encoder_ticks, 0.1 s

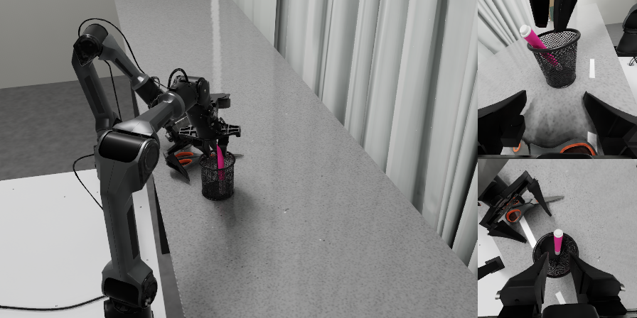R joints 53 93 -86 -3 67 -17, 247 -2 125, 24 24 -94, 91 -39 13, 34. L joints -16 78 -21 73 -46 -25, 225 83 38, 37 -82 -44, -93 -29 -24, 99. Camera 26 -1061 808, 21 81 -55, 97 -26 0
2653,3104,1065,2011,2811,1856,34,1861,2941,1807,2881,1519,1761,99

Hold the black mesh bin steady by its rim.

2653,3103,1069,2010,2811,1856,33,1881,3015,1758,2895,1389,1684,100
